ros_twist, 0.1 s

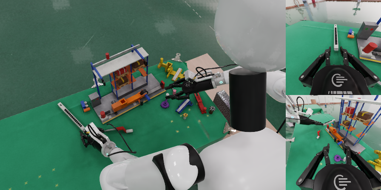R 490 -73 151, 40 81 -44, 90 -43 4, 52. L 532 380 31, 83 31 -46, 35 -94 0, 40. Camera -133 351 1196, 52 -24 -82, -42 -91 0

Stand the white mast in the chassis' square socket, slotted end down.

right_twist: {linear: {x: 0.000, y: 0.000, z: 0.000}, angular: {x: 0.00, y: 0.00, z: 0.00}}
right_gripper: {position: 0.053}
left_twist: {linear: {x: 0.067, y: 0.022, z: -0.051}, angular: {x: 0.00, y: 0.00, z: 0.00}}
left_gripper: {position: 0.040}
